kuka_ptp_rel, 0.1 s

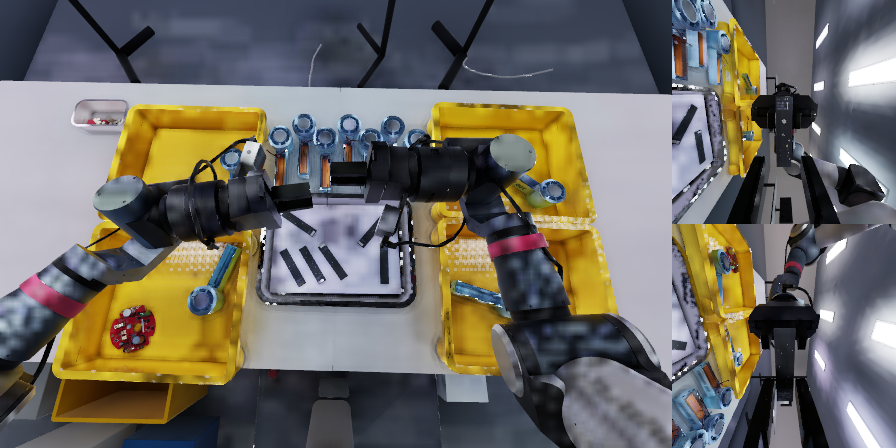R joints -35 -16 0 -75 -105 83 86, 335 -2 235, -2 100 0, 0 0 100, 19. L joints -20 43 -25 -97 138 50 109, 296 40 234, 18 -98 -1, 0 -1 100, 33. Camera 137 -11 622, 28 1 -96, 3 -100 0

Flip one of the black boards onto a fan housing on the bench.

R: GRIP(0.0)
L: PTP_REL {A1 0.35, A2 -0.09, A3 0.07, A4 -0.61, A5 -0.25, A6 -0.77, A7 -0.13}
L: GRIP(32.1)
